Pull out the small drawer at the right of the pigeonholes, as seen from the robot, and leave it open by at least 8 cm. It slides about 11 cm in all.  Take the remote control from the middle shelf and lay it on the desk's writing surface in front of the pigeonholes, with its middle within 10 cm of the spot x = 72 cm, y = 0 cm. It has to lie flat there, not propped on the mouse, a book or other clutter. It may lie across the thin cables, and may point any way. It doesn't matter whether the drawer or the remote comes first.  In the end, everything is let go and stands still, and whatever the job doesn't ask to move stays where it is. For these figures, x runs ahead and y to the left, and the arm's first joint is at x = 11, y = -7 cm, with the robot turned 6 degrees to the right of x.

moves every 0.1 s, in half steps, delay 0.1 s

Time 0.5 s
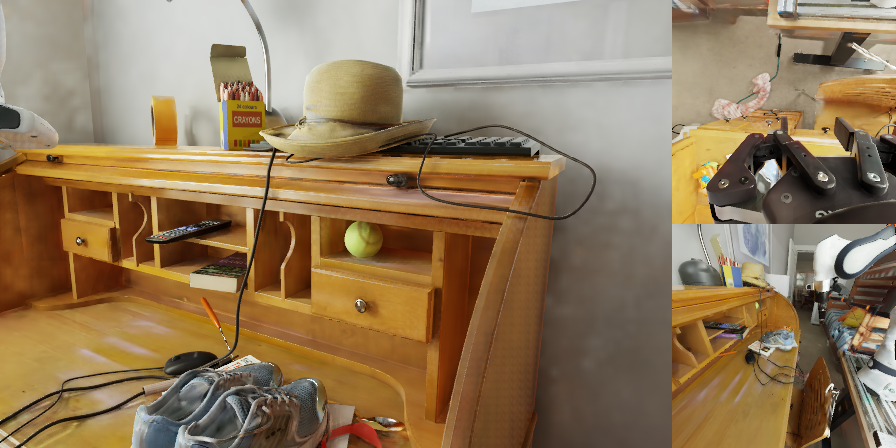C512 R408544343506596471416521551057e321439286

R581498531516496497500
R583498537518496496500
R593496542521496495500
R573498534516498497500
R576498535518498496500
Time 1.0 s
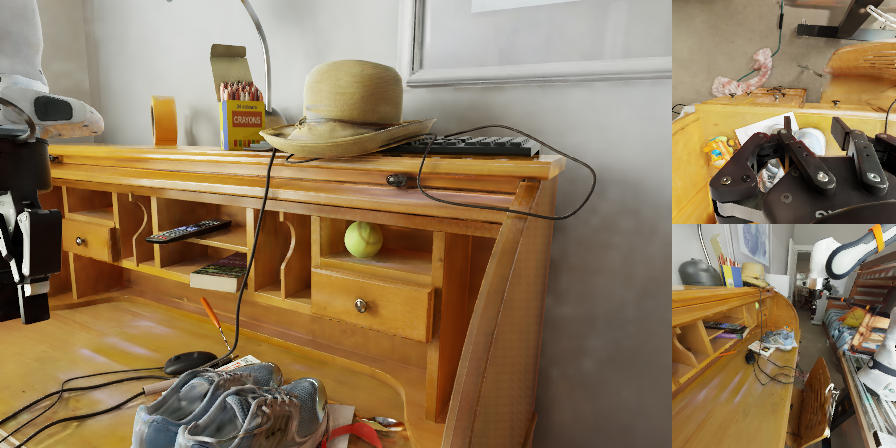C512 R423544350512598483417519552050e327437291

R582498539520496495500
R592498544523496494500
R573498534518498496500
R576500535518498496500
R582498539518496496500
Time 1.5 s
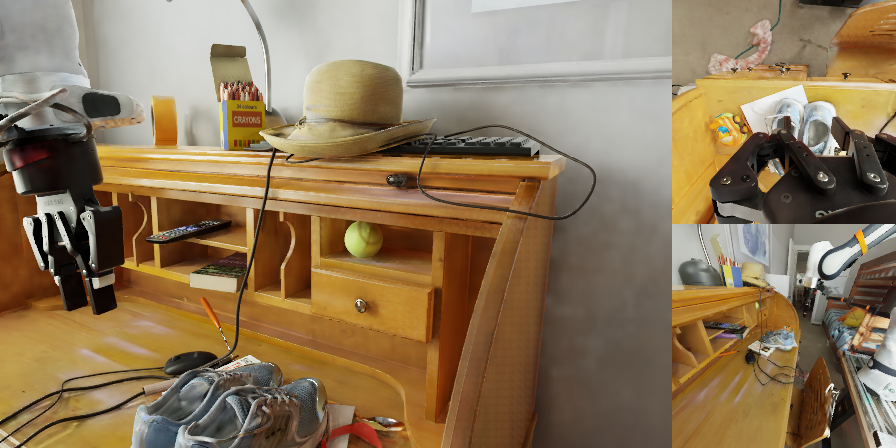C512 R437543356516599496417516553050e334436296

R592498546521496495500
R575498537516496497500
R577500539518496496500
R582500546520496495500
R592498550523496492500
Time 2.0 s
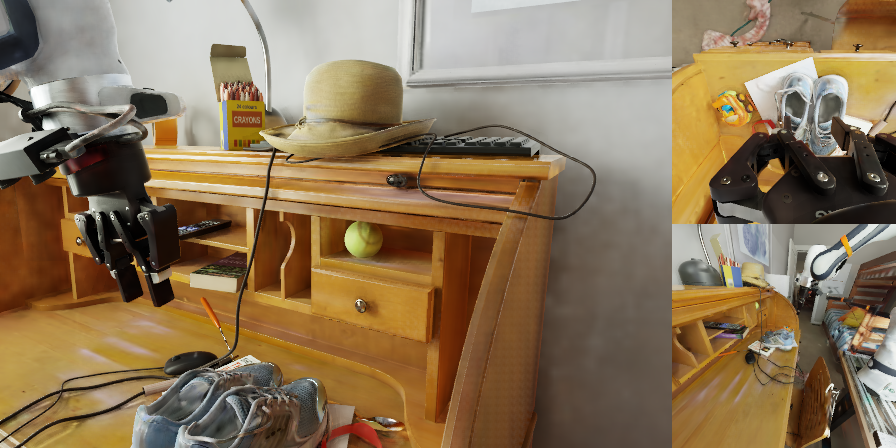C512 R450543363520598507417513554050e341436301

R575500537515496495500
R579502538515496495500
R585500542517496494500
R596498549523494492500
R579500538516496492500
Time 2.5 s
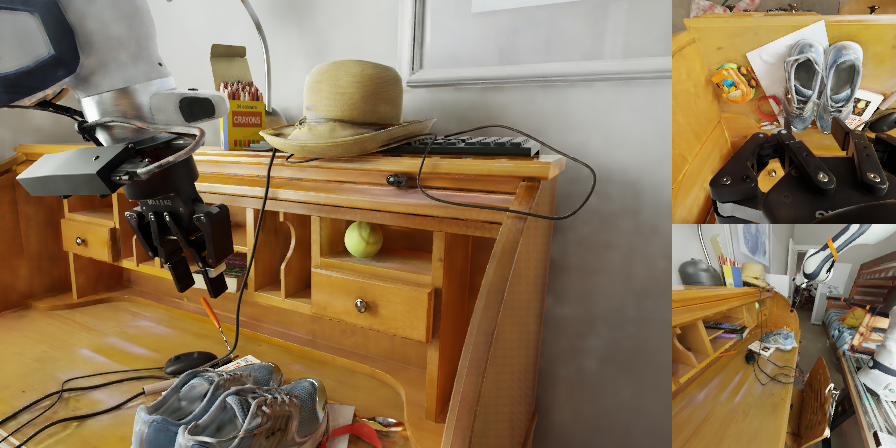C512 R461542369522596518417509555050e348437307

R582502539516496492500
R587502542516496492500
R596498549520496491500
R581500537514496491500
R583506539516496490500
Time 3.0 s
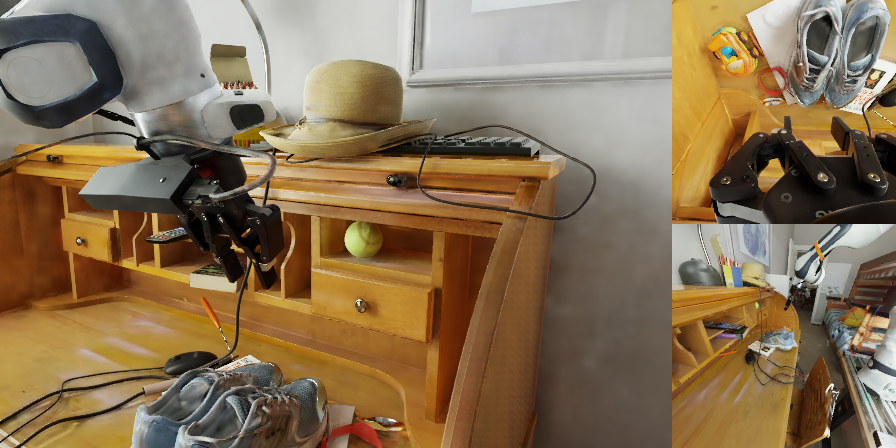C512 R475541377526591532416505555050e357440315

R587508544518496490500
R594508552522496490500
R578508541516496492500
R579516549516496490500
R574520554518496490500
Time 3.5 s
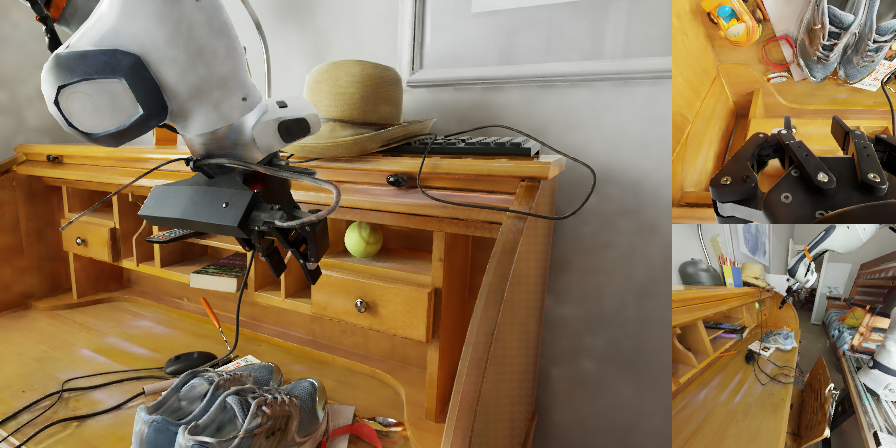C512 R487542384529586542416502554050e365445322

R574520559519496489500
R570522554518498491500
R553516536513498493500
R545514531510498492500
R538512529510498492500
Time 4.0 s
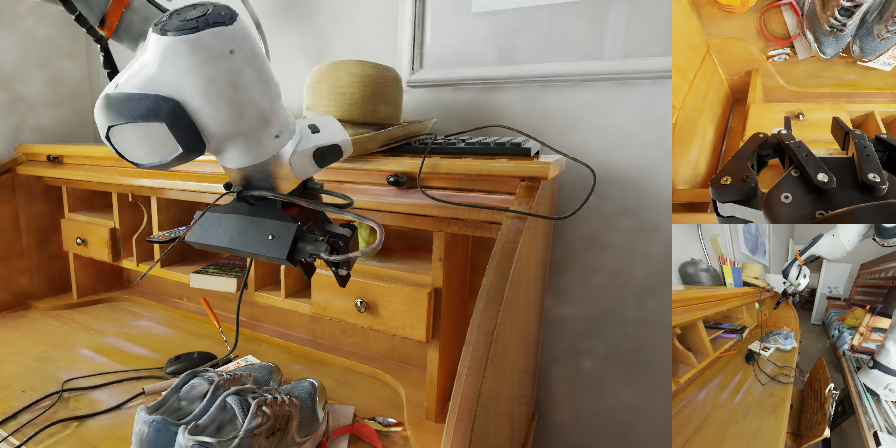C512 R496545392532580551415500553050e373450327

R533510529510498492500
R532510525509498495500
R531510521507500495500
R528510520507500495500
R526510520506500494500
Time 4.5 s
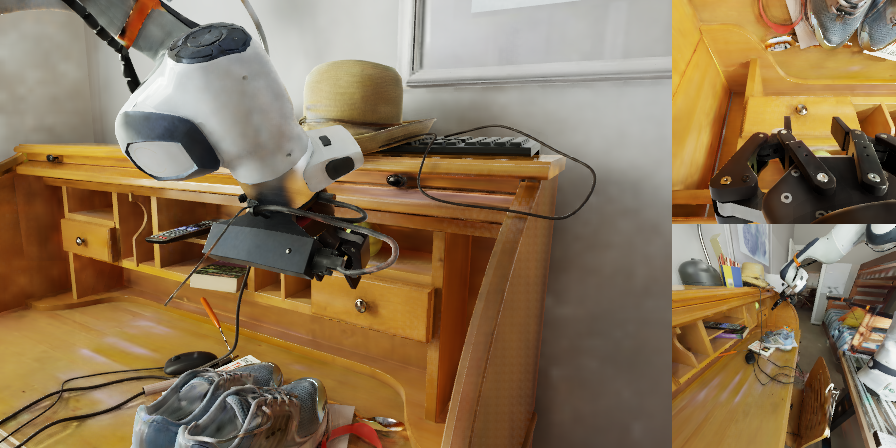C512 R500547396533577554415499553050e376453329

R526510520506498494500
R525508517506498494500
R520506510505500496500
R518504504
R516502503
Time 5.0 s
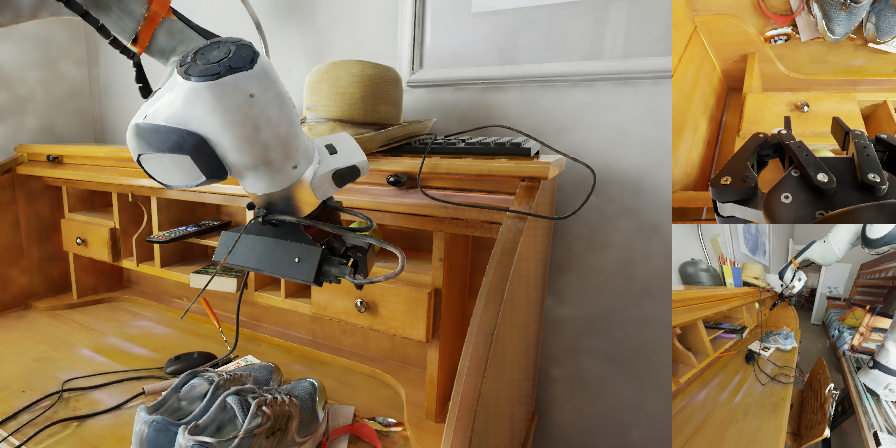C512 R501548399533575557415499552050e379455330

R514502504
R512502504
R510504503
R507504502
R504502501
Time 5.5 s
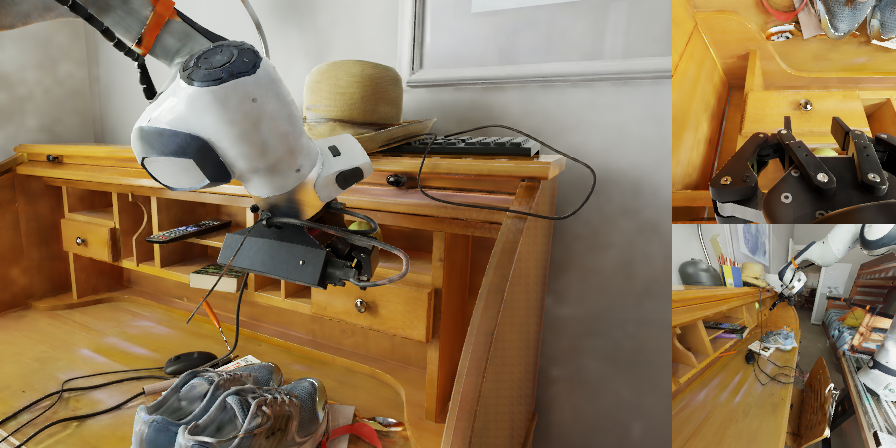C512 R503549399534574557415499553050e379456330

hold
hold
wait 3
R500514513
R504530524
R509548537497498499500
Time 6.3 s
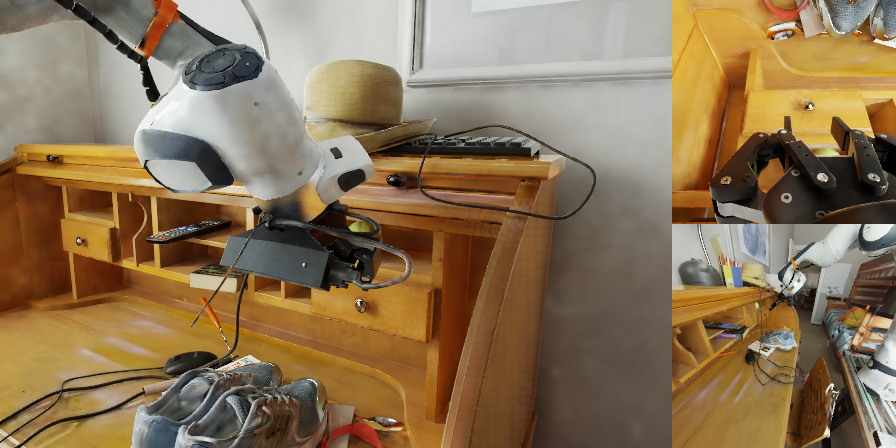C512 R503549400535574557415499553050e380457331

R515556542
R519554542
R521546537
R521536531
R519526525
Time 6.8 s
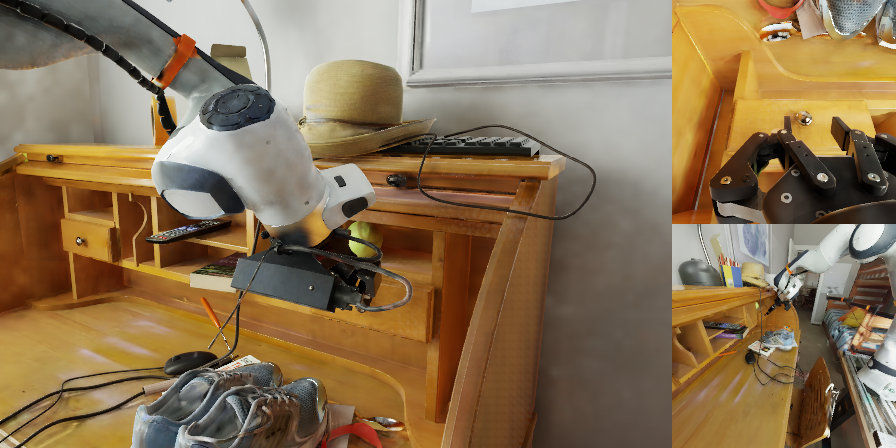C512 R504557406534575557414499552050e384462334

R516520522
R513516519
R510516518
R510516518
R509516518
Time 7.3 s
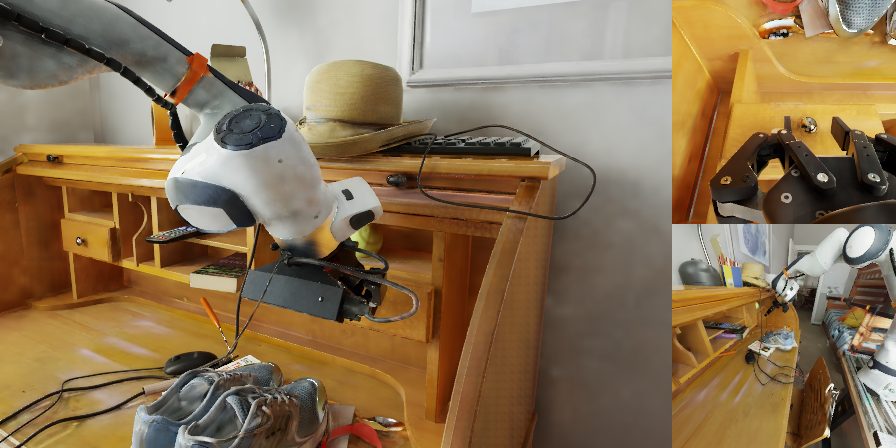C512 R507562409534575557414500552050e387466336

R507512514
R506508511
R503504508
R502502506
R500500506
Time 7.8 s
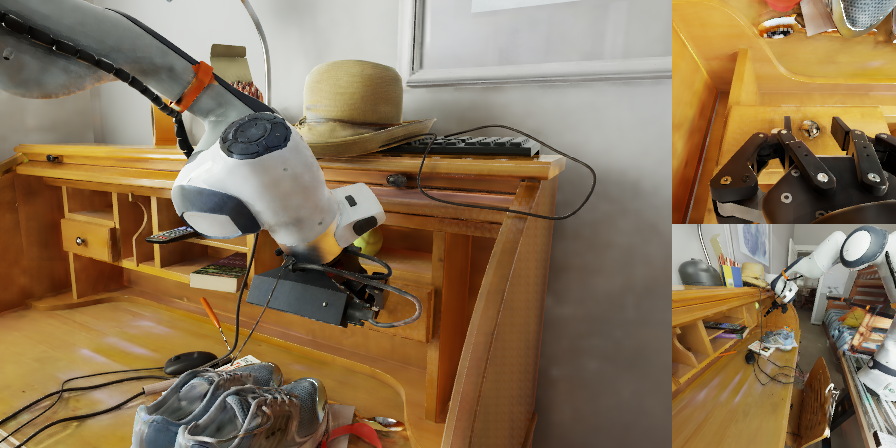C512 R508564411534575557414500552050e388468337

R500500506
R499500504
hold
hold
hold
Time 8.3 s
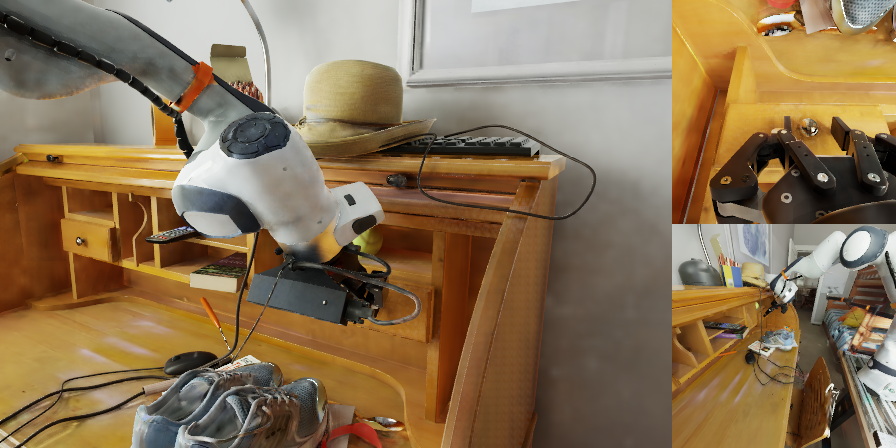C512 R508563412534574557414500551050e388468338

R501502497
R501500497
hold
hold
hold
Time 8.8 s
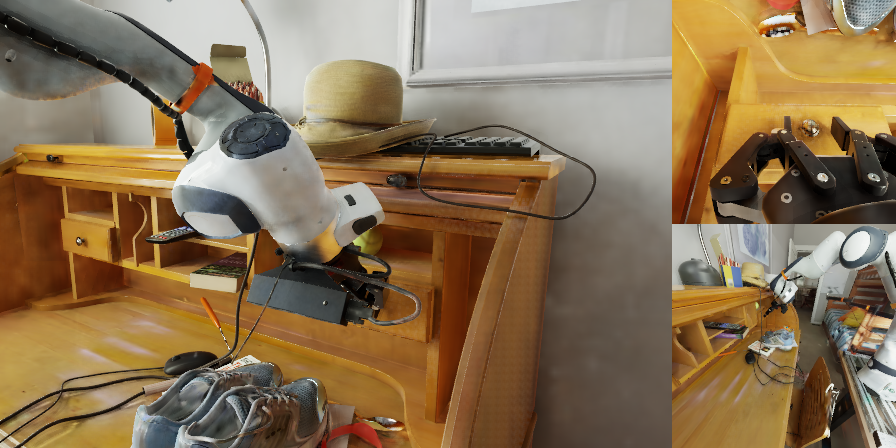C512 R508564411535575557414500552050e388468338

hold
R500500500501500502460
R500500500500500500460
R500500500500500500460
R498502501500500500462
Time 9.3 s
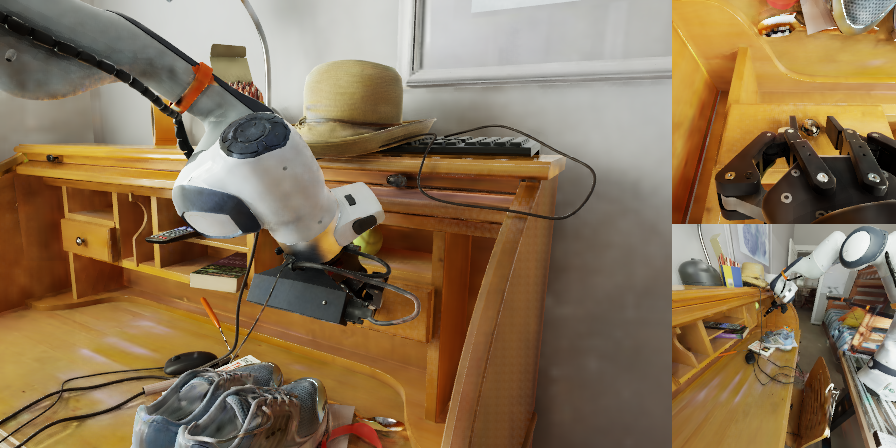C512 R508563411535575557415500552034e388468338

R500502500500500500471
R498502501500498500478
R496502501500498500478
R498502501500498500478
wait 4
R488502485
R479502471
R464502445
R449502422
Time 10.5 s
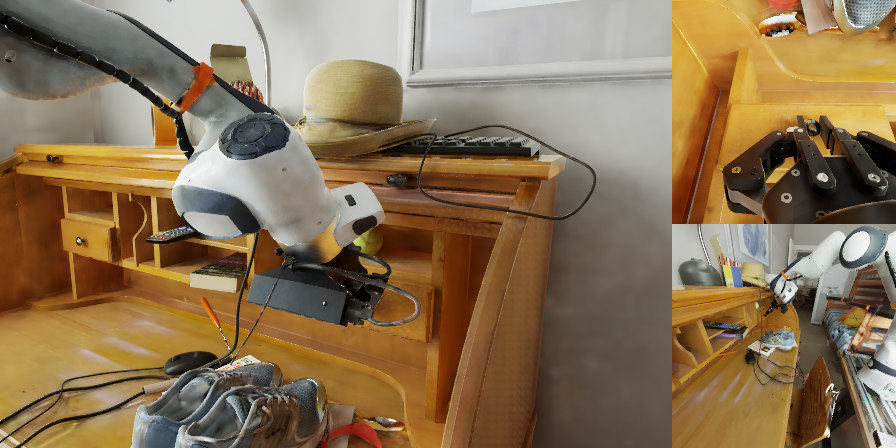C512 R508563411535574557415500552022e388468338

R450502424
R446502419
R447502421
R450502424
R452500430
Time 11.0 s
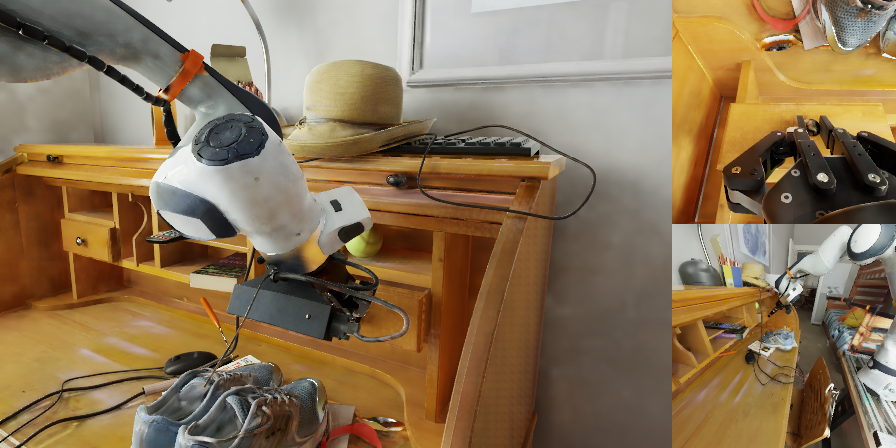C512 R503563403535574558414500551022e386462333

R457500437
R461500444
R465500449
R466500452
R468500456
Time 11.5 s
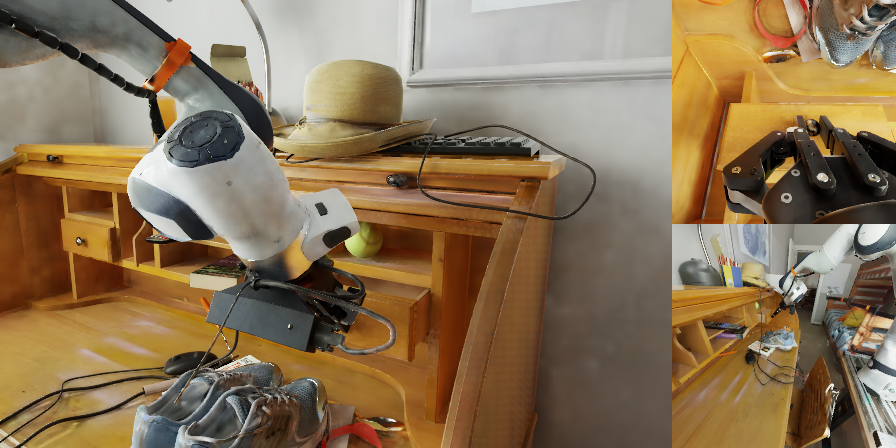C512 R499563397534574558414500551022e383459330

R468500456
R471500459
R473500465
R477500470
R478500474
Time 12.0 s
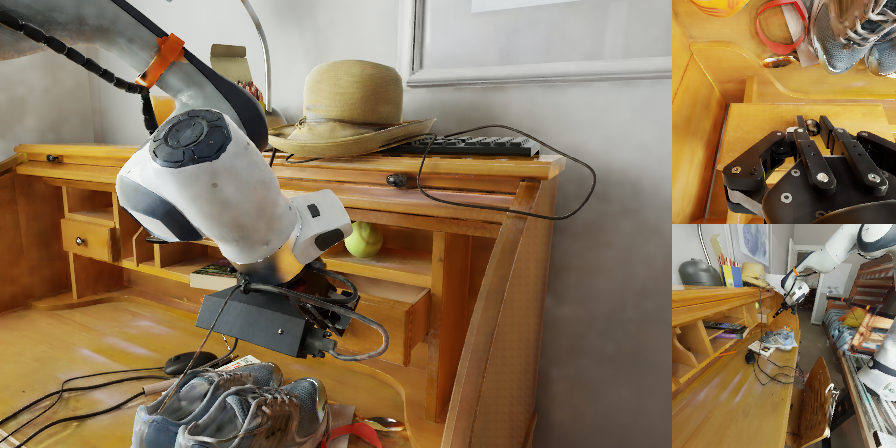C512 R498563394534574558414500551022e382457329

R479500476
R481500475
R482500479
R486500484
R491500493
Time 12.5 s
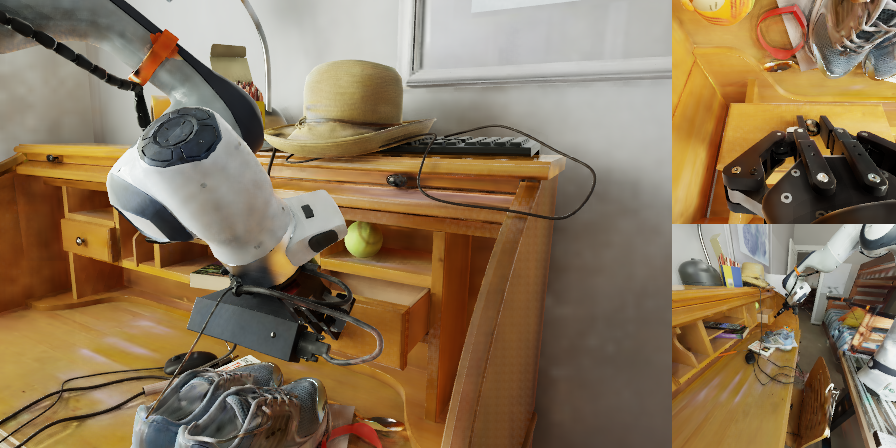C512 R496563391534574558414500551022e381456327

R496500499
R498500505
R501500508
R501500508
R501500508
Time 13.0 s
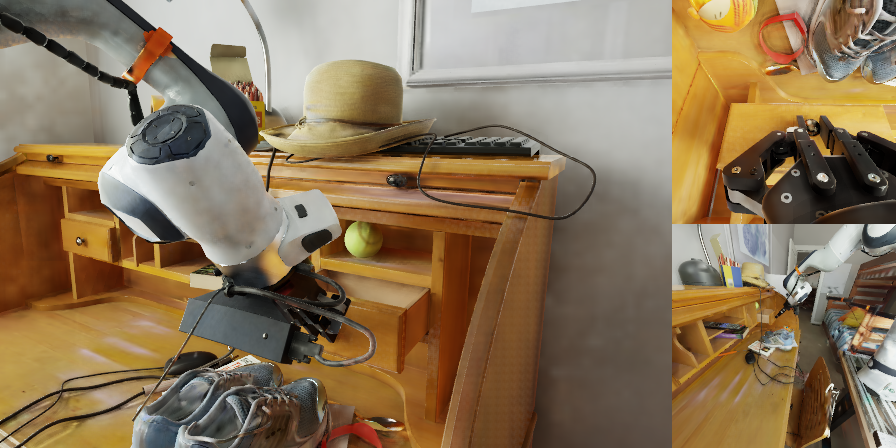C512 R495563389535575557415501552022e380455327

R501500508
R501500508
R501500508
R501500508
R501500508
R501500508
R501500508
R501500508503500501540
R500500506503500501540
R489478493503500501540
R485458469500500500540
R456430465498500501540
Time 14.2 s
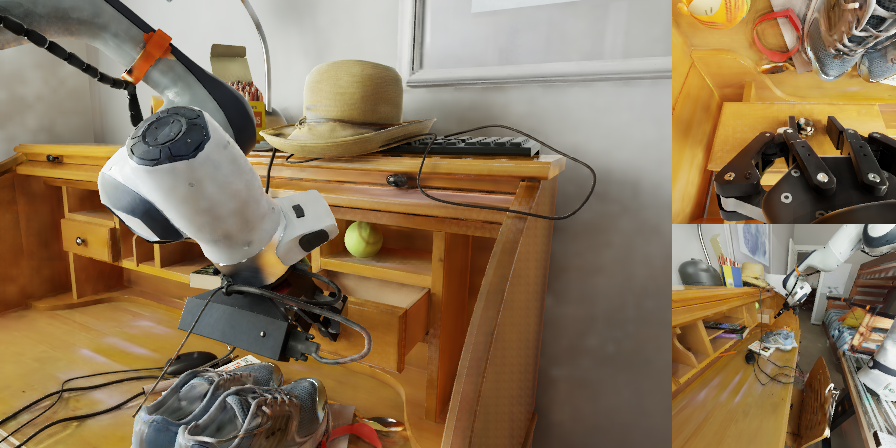C512 R494563391534574557414500551045e379454327

R425406467497500503536
R406408484495498504527
R399422502494498506518
R400440512491500505509
R432464500493502505500
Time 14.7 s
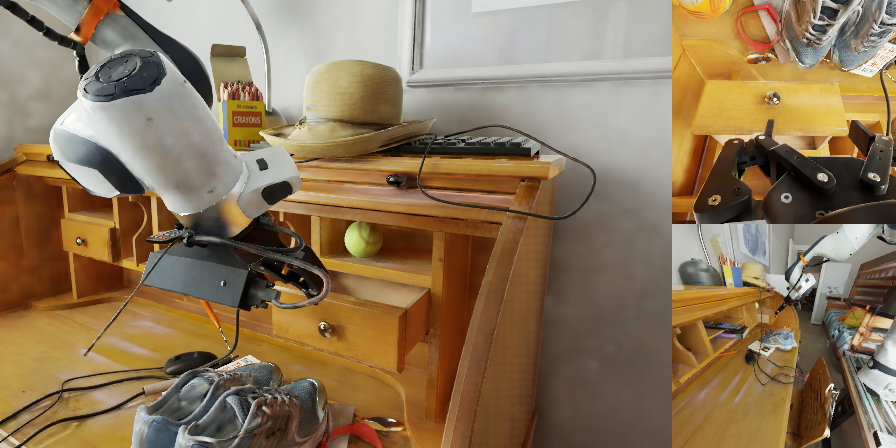C512 R482551394532575558413500549085e369447323

R439470500492502503500
R441468502491502503500
R438464509491504503500
R453466504492504501500
R450464509494504500500
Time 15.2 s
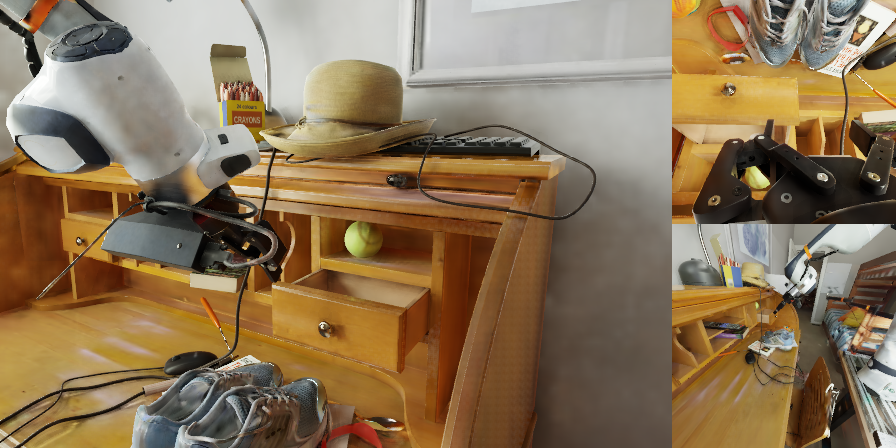C512 R469547400529578556412499547086e360443321

R447464512492504501500
R438462517492504501500
R455466510494504500500
R454466514494504500500
R453468517494504500500
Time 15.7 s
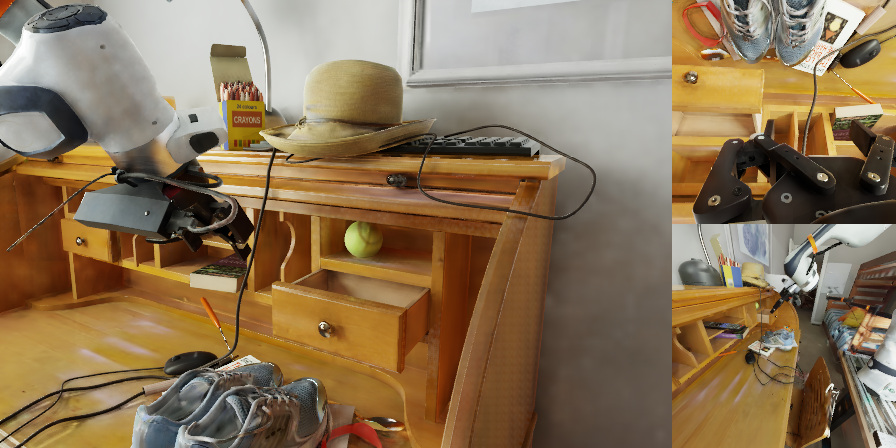C512 R456542408526580554411499545086e353440319

R445466526492504501500
R461472516496504499500
R459472521496504499500
R459472523494504500500
R452472534494504500500
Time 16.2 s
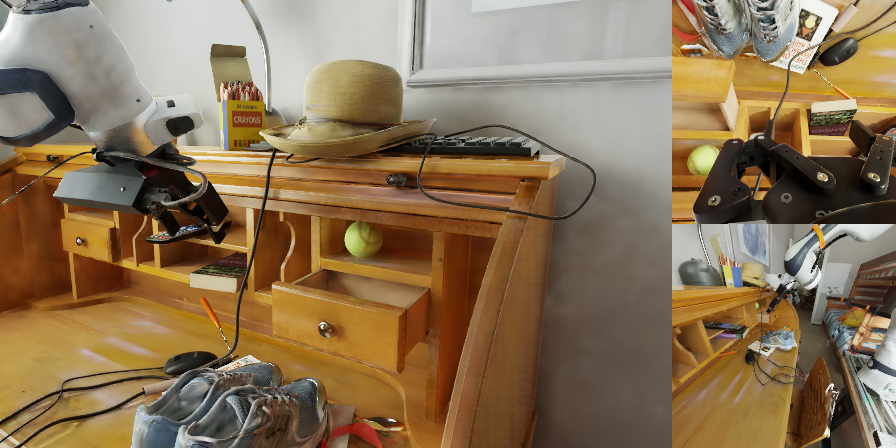C512 R446538416524582552410499544086e349439317

R466476523496504499500
R462476526496504501500
R461476528494504500500
R456474539492504501500
R468478528494504502500
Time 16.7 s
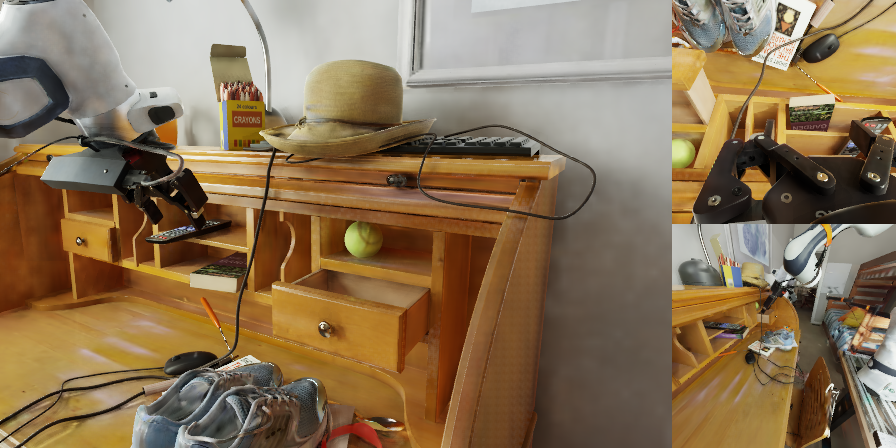C512 R435536425523584550410499543086e346439317

R467478533494504502500
R469476538495502504500
R464474549493502505500
R477478538495502504500
R479480543494504502500
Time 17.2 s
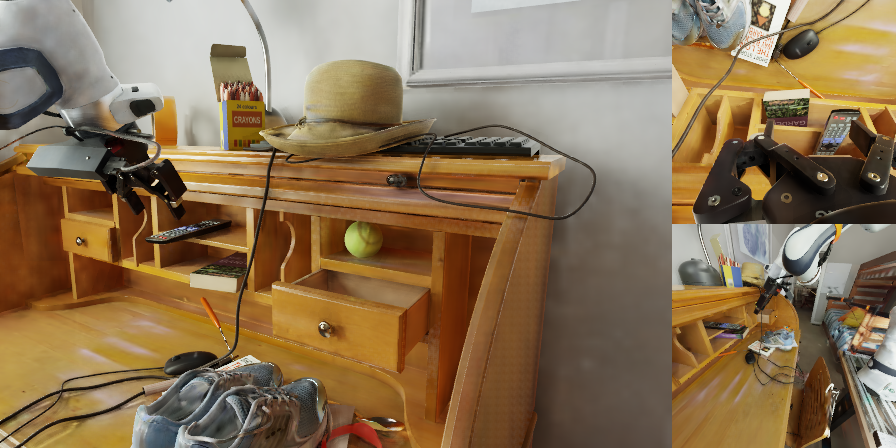C512 R424533434521585548409499541086e345438318

R482484545492504503500
R481488549492504503500
R485488548493504505500
R500492532495504504500
R509492525494504502500
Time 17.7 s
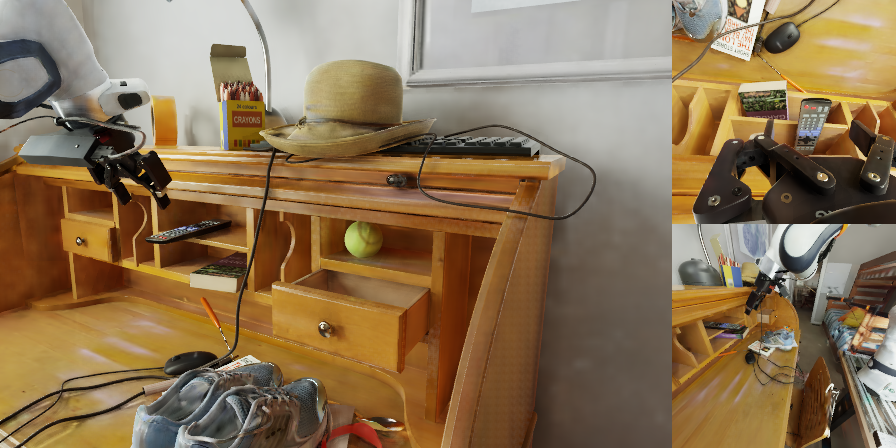C512 R415531443519586547408499540086e344439320

R514494521494506502500
R511494519492506503500
R509492520494506502500
R512492517494504500500
R514492514494504500500
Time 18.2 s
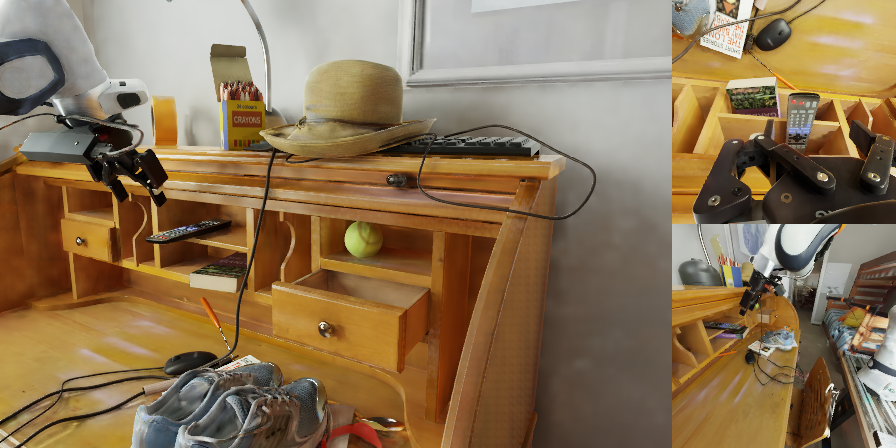C512 R412531448518587546408498540086e345439322

R515494514494504500500
R515494514494506502500
R519494510494506502500
R523494505494506500500
R525494500496506499500
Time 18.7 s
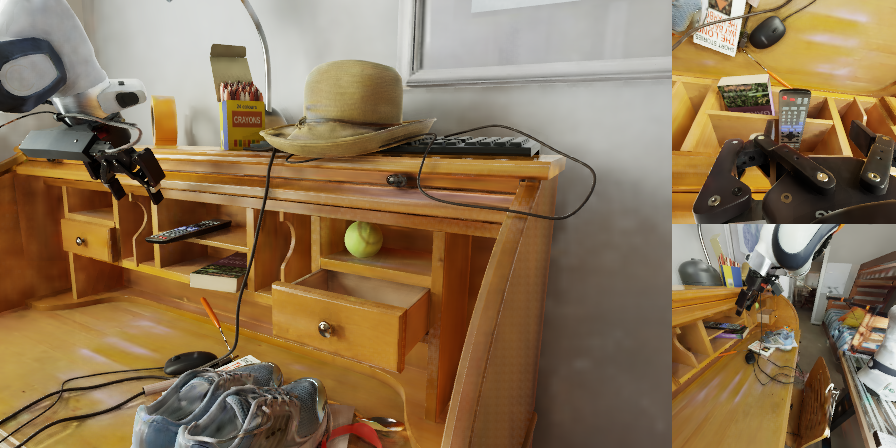C512 R410531451517587546408498539086e346440323

R527494497496506499500
R527494497496506499500
R527494497496506499500
R527496497496506499500
R522498496
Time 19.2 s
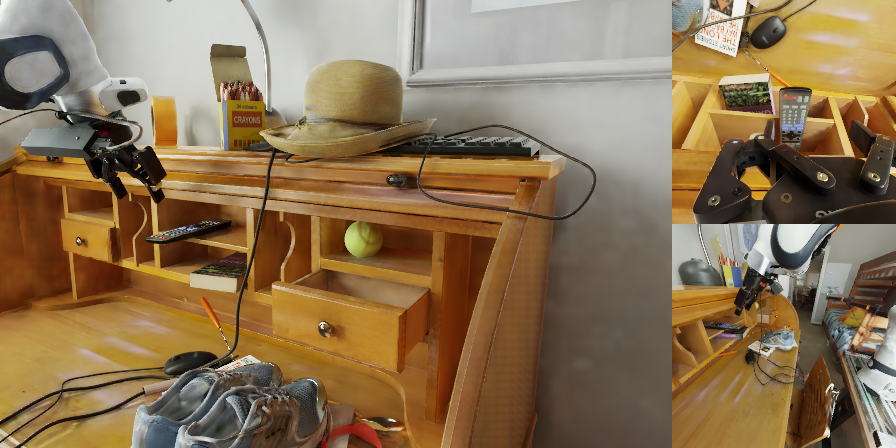C512 R411530451518588544408498540086e346440324

R516500497
R508500497
hold
hold
R496500499
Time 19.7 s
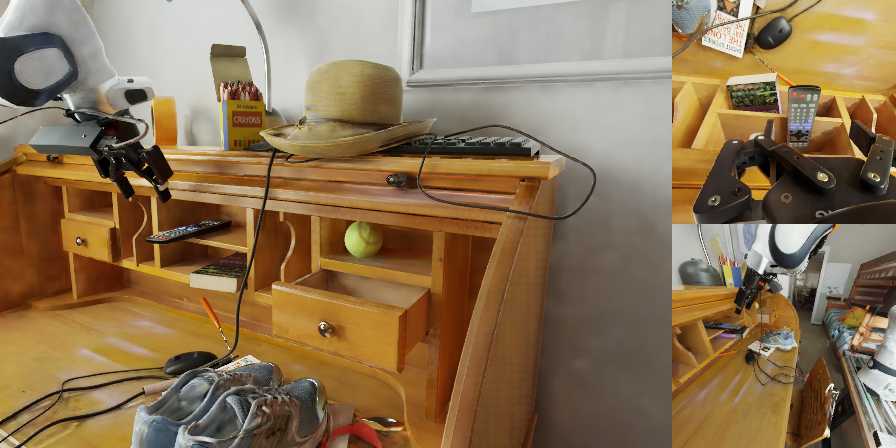C512 R413530451519588543409499542086e347441325

R496500499
R496500499
R496500499
R496500499
R496500499
R496500499
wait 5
R504520505
R506540511500498500500
R512560521
R514570529
R517568536
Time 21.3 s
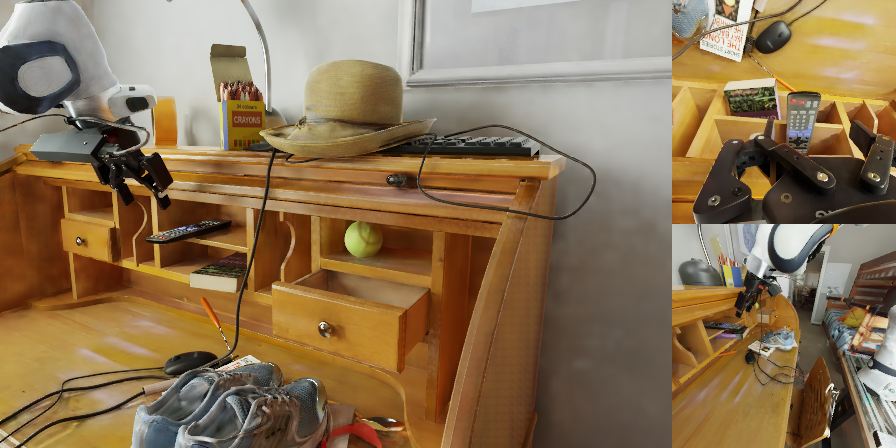C512 R413535451518589542409499541086e349441326

R517558536505498496500
R517544536505498496500
R516532535505498496500
R518522532
R517518530
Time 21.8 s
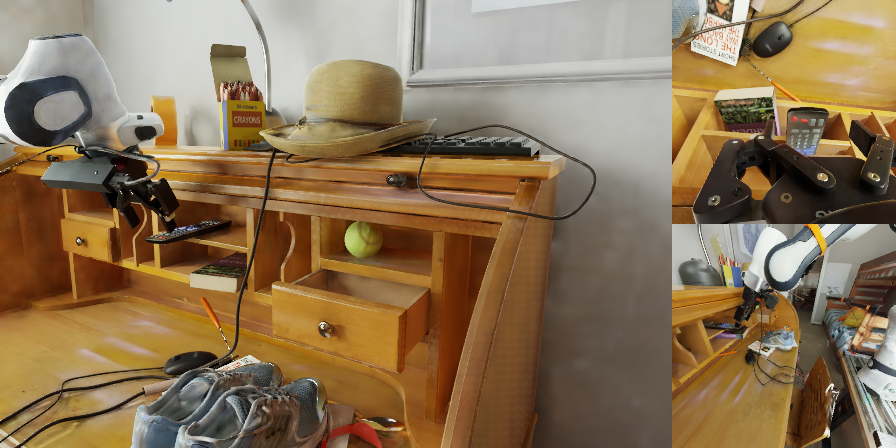C512 R414545454518589541408500540086e353444332

R519516529
R518518528
R518518528
R517516526
R516510522
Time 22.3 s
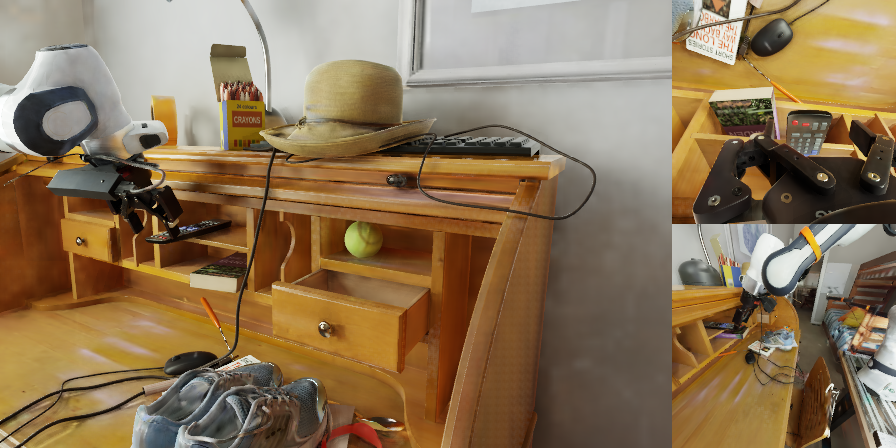C512 R415548456517589541408500540086e355446334

R515504520
R515500518
R514500516
R514500516
R511502513
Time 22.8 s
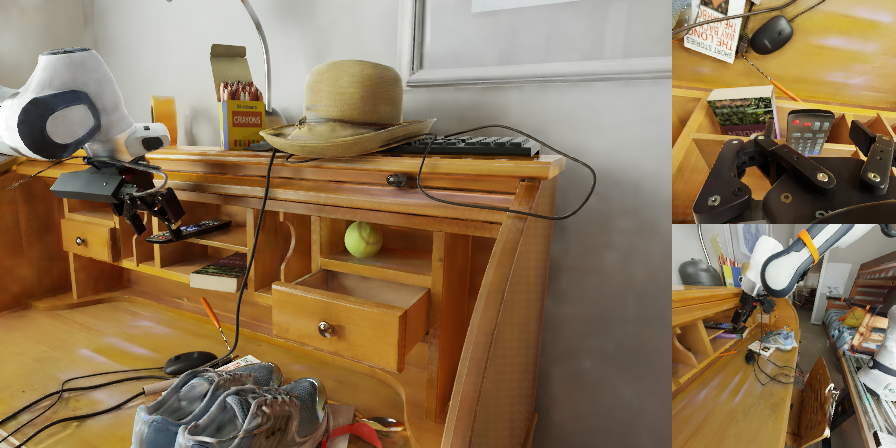C512 R415548457518589542408500540086e356446335

R508504510
R504502505
hold
hold
hold
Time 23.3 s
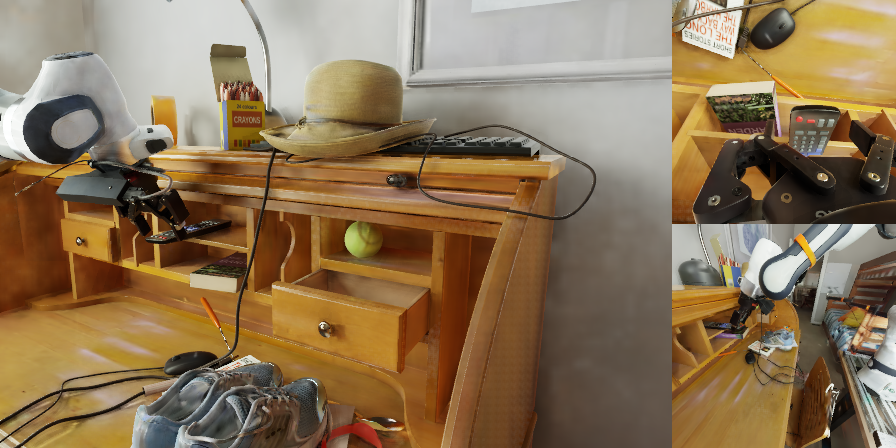C512 R417549459519588543408500540086e357447336

hold
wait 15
R497502497
R497502497498500501460
R497502497500500500460
R499500498500500500460
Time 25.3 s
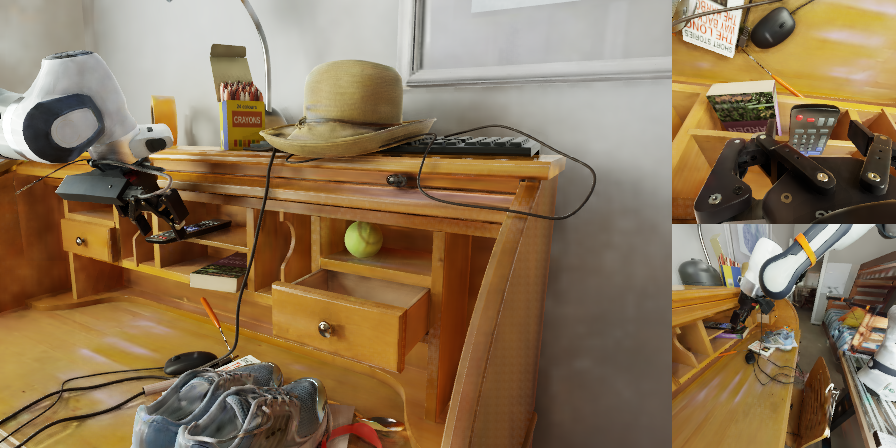C512 R417549459519588543408500540083e356447336

R499500498500500500460
R500500500500500500460
R500500500500500500460
R500500500500500500460
R500500500500500500460
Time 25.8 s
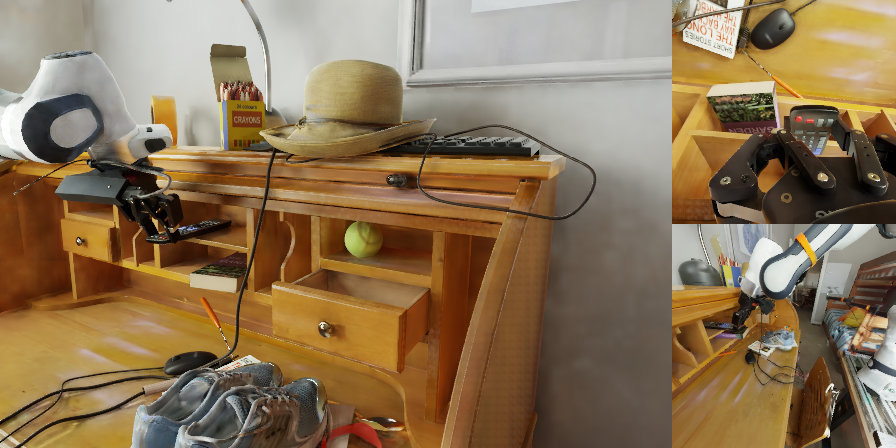C512 R416549458519588543408500540051e356447336

R500500500500500500460
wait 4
R487490481
R472480461
R454480440
R440480426
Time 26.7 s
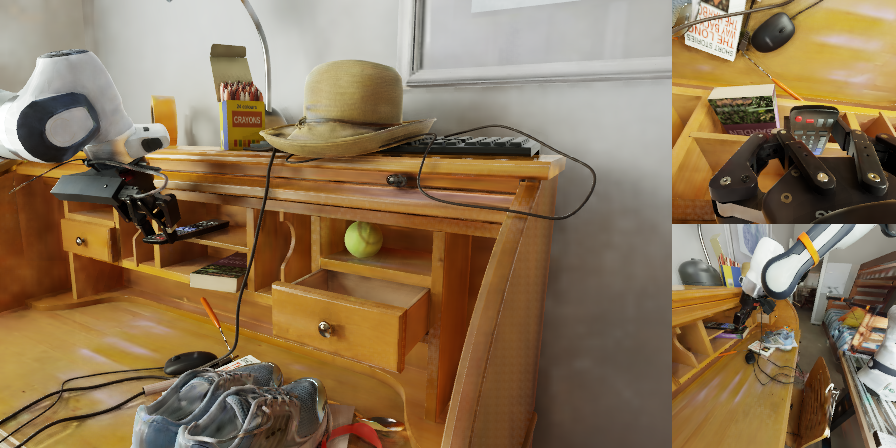C512 R415549456519588543408500540051e355446334

R432482420503498501490
R449484439
R451484439
R452486436
R446488430506496498490
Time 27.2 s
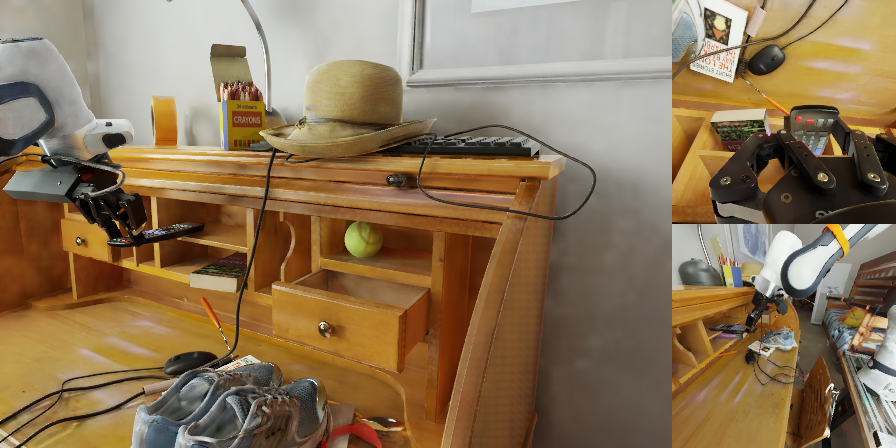C512 R404547444518589541408500540051e346440325

R458486447506496498490
R454492446506496498490
R449498446506496498490
R441506440506494498490
R440528451506494498490
